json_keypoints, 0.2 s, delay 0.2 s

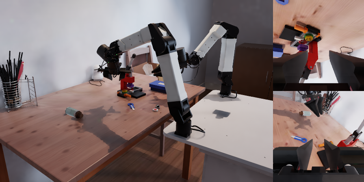R 320 10 162, 62 73 -29, 78 -53 34, 26. L 455 188 145, 39 -54 -75, 84 53 5, 38. Camera -343 1109 502, 55 -77 -33, -81 -58 1
{"right": {"points": [245.5, -77.7, 196.4, 302.4, 21.9, 154.3, 338.0, -2.4, 170.0]}, "left": {"points": [408.4, 253.1, 234.5, 479.2, 203.3, 146.5, 430.0, 172.2, 143.7]}}

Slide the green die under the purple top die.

{"right": {"points": [251.1, -54.3, 200.0, 319.2, 31.9, 146.6, 350.5, -0.5, 153.8]}, "left": {"points": [408.3, 253.0, 234.3, 479.2, 203.3, 146.3, 429.8, 172.1, 143.5]}}
